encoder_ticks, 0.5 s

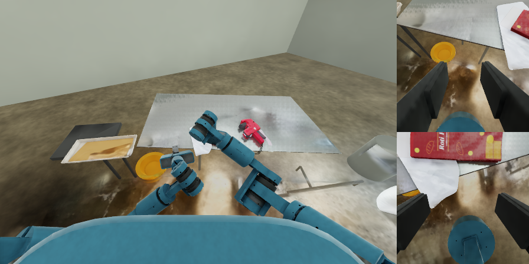R joints 149 -115 41 62 10 -110 -107, 554 -85 132, 36 -12 -92, -32 -95 0, 72. L joints -98 -115 156 -98 51 108 -60, 488 105 116, 69 18 -71, 26 -97 1, 35. Torso joints 362. Base. Head 0 45. Camera 62 -4 709, 71 -1 -70, 0 -100 1
3745,735,2512,2758,2167,794,826,72,938,738,3828,931,2625,3278,1366,35,362,0,0,2048,2048,2560

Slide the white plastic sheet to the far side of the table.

3745,735,2512,2758,2167,794,826,72,938,738,3828,931,2625,3278,1366,35,362,24,-1,2038,2048,2559
